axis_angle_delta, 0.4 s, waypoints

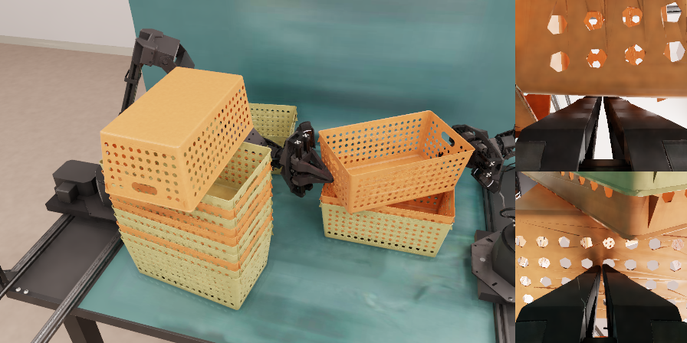R 170 -281 176, -50 86 -4, -86 -50 -1, 0. L 23 -47 176, -38 -93 4, -5 7 100, 0. Camera -789 -166 807, 75 26 -60, 30 -95 -4

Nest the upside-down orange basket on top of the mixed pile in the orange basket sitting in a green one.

right position: -0.1 -1.1 1.0; rotation: 0.33 0.56 0.76 3.4
left position: 0.0 1.4 1.0; rotation: -0.49 0.00 0.87 1.7; gripper: 0.1
